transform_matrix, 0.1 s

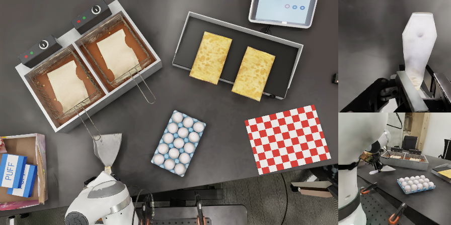R 331 290 55, 26 4 -97, -11 99 2, 32. Camera 451 -1 1072, 13 5 -99, 1 -100 -5
matrix: -0.960 -0.109 0.258 0.331 -0.100 0.994 0.045 0.290 -0.261 0.017 -0.965 0.055; gripper: 0.032

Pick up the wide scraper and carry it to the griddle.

matrix: -0.962 -0.116 0.247 0.324 -0.110 0.993 0.040 0.276 -0.250 0.012 -0.968 0.075; gripper: 0.000
